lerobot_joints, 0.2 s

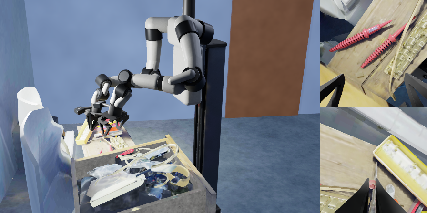R joints 4 4 -15 -105 -14 83 -15, 499 -119 81, 27 7 -96, 29 -96 2, 9. L joints -20 46 -39 -121 8 72 -34, 461 137 167, 15 -21 -96, -82 -57 0, 89. Torso joints 720. Base. Camera 822 1617 831, -35 -87 -34, -93 37 0
{"right_j1.pos": 3.6, "right_j2.pos": 4.4, "right_j3.pos": -15.1, "right_j4.pos": -104.7, "right_j5.pos": -13.9, "right_j6.pos": 82.7, "right_j7.pos": -15.2, "right_grip.pos": 10, "left_j1.pos": -19.7, "left_j2.pos": 45.5, "left_j3.pos": -38.9, "left_j4.pos": -120.6, "left_j5.pos": 8.1, "left_j6.pos": 72.4, "left_j7.pos": -34.0, "left_grip.pos": 99, "t1.pos": 720.0, "forward.pos": 0.0, "left.pos": 0.0, "turn_left.pos": 0.0}

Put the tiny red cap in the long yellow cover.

{"right_j1.pos": -0.1, "right_j2.pos": 3.6, "right_j3.pos": -13.8, "right_j4.pos": -98.5, "right_j5.pos": -13.4, "right_j6.pos": 81.9, "right_j7.pos": -17.0, "right_grip.pos": 0, "left_j1.pos": -19.7, "left_j2.pos": 45.5, "left_j3.pos": -38.9, "left_j4.pos": -120.6, "left_j5.pos": 8.1, "left_j6.pos": 72.4, "left_j7.pos": -34.0, "left_grip.pos": 99, "t1.pos": 720.0, "forward.pos": 0.0, "left.pos": 0.0, "turn_left.pos": 0.0}
